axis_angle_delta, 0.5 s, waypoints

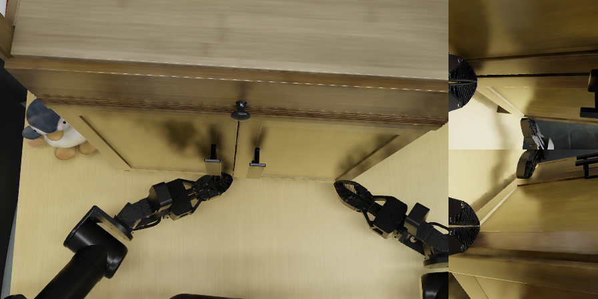R 330 -268 117, 59 76 -27, 78 -62 -1, 0. L 348 -4 112, 37 -89 -25, -92 -39 2, 0. Camera 164 4 1199, 23 0 -97, -1 -100 0

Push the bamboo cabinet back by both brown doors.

right position: 1.6 -0.5 0.7; rotation: 0.39 -0.92 -0.08 1.1
left position: 2.0 -0.1 1.1; rotation: -0.33 -0.54 0.78 2.2
